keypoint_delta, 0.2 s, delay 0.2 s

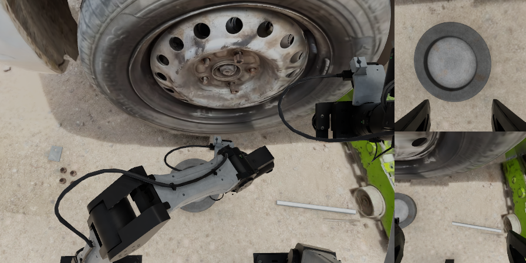R 272 515 254, -1 89 46, 100 0 3, 98. L 29 800 219, -21 94 28, 98 21 0, 57. Camera 981, -2 91 41, 100 2 0

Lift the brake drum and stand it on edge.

L546582510484500500494496495
